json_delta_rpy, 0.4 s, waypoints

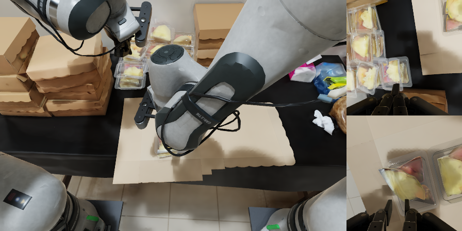R 254 24 100, 1 -2 -100, 98 -21 2, 24. L 496 190 266, 36 1 -93, -93 11 -36, 0. Camera -101 -5 724, 59 5 -81, 5 -100 -3

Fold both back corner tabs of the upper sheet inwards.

{"right": {"position": {"x": -23.6, "y": -26.6, "z": 2.3}, "rotation": {"roll": -3.4, "pitch": 2.3, "yaw": -16.1}, "grip": 0.00}, "left": {"position": {"x": 17.3, "y": -47.9, "z": -35.9}, "rotation": {"roll": 7.5, "pitch": 3.3, "yaw": -21.6}}}
